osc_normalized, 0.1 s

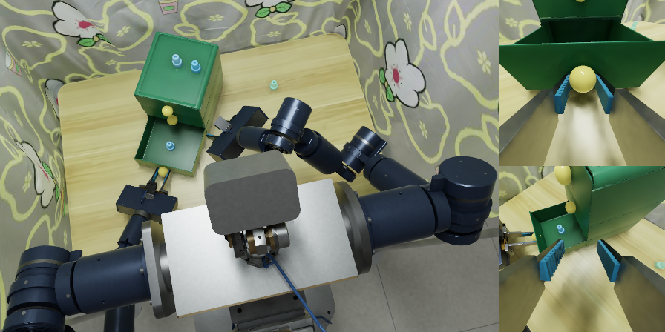R 351 35 202, 49 43 -76, 66 -76 -1, 42. L 306 226 40, 81 -40 -43, -45 -89 -1, 31. Camera -36 22 1227, 25 -5 -97, -21 -98 0

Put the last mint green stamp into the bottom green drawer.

[0.158, -0.100, -0.035, 0.055, -0.001, -0.112, 0.08, 0.000, 0.000, 0.000, 0.000, 0.000, 0.000, 1.00]
